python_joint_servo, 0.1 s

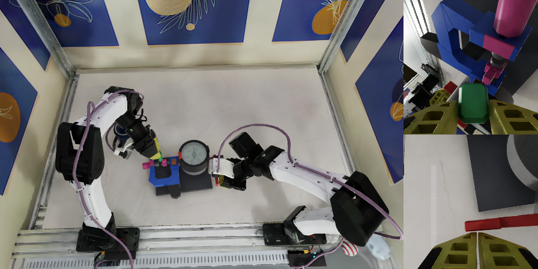R joints 40 73 40 -32 -25 -41, 164 -75 85, 1 56 -83, 100 -5 -2, 0. L joints -12 110 84 -85 39 -111, 254 140 130, -42 -55 -72, 82 11 -56, 25. Camera -175 -7 977, 51 0 -86, -3 -100 -1
right.servo_j([0.705, 1.280, 0.691, -0.556, -0.436, -0.709])
right.gripper.move(0.000)
left.servo_j([-0.214, 1.922, 1.473, -1.490, 0.682, -1.942])
left.gripper.move(0.025)

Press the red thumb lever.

right.servo_j([0.746, 1.270, 0.677, -0.478, -0.366, -0.578])
left.servo_j([-0.214, 1.922, 1.473, -1.488, 0.682, -1.942])
left.gripper.move(0.000)
